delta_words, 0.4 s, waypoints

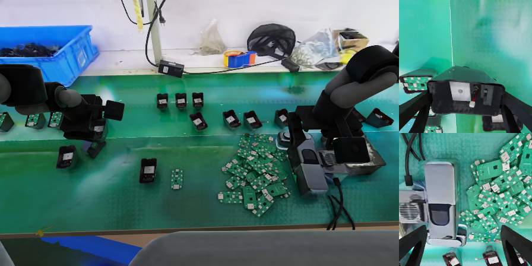R 252 344 292, 3 100 0, -100 3 3, 78. L -299 394 401, -1 95 31, 3 31 -95, 72. Base. Camera 505, 0 72 69, 100 1 0

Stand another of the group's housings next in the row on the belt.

R right 0 tipaway 0 close 1 L right 23 up 6 away 75 ccw 1 close 17 B500500500
